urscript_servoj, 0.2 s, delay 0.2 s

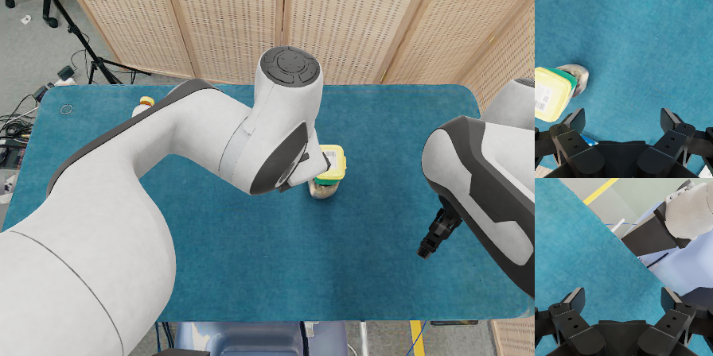R joints -9 -4 1 -131 -1 100 77, 375 -309 242, -45 5 -89, -67 64 38, 85. L joints -17 3 -10 -122 1 126 76, 491 -1 254, 1 0 -100, -51 86 -1, 85. Camera 234 5 876, 36 3 -93, 8 -100 0
servoj([-0.1650, -0.0776, 0.0119, -2.2830, -0.0107, 1.7384, 1.3482]) # right
rq_move(0) # right
servoj([-0.2935, 0.0514, -0.1824, -2.1321, 0.0145, 2.1948, 1.3347]) # left
rq_move(0) # left

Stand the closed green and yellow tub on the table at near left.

servoj([-0.1824, 0.1063, 0.0013, -2.1268, 0.0379, 1.6326, 1.5011]) # right
servoj([-0.3329, 0.3082, -0.2177, -1.8509, 0.0850, 2.1500, 1.5070]) # left
